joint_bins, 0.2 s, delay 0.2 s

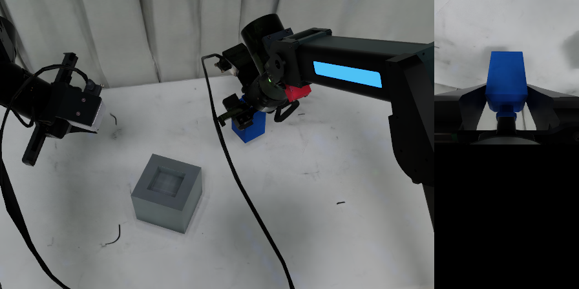R joints 19 133 99 -30 -2 -6, 512 -71 99, 40 18 -90, -43 90 -1, 46. L joints 5 126 104 -66 34 127, 442 195 187, 9 -56 -82, 83 -42 37, 4. Camera -63 70 783, 60 -9 -80, -14 -99 0

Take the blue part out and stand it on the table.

125 138 131 134 131 132 0 129 164 160 107 137 165 0
